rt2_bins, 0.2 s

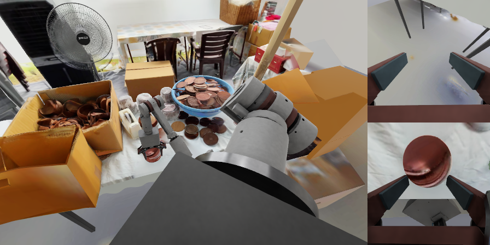R 447 -383 26, 1 -1 -100, -70 -71 0, 74. L 646 397 -81, 75 0 -66, 2 -100 2, 78. Base. Head -60 44. Camera 81 -52 727, 35 -62 -70, -87 -50 0

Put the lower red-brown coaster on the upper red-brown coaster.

0 128 129 124 128 128 128 2 128 128 128 128 128 128 0 128 128 128 128 128
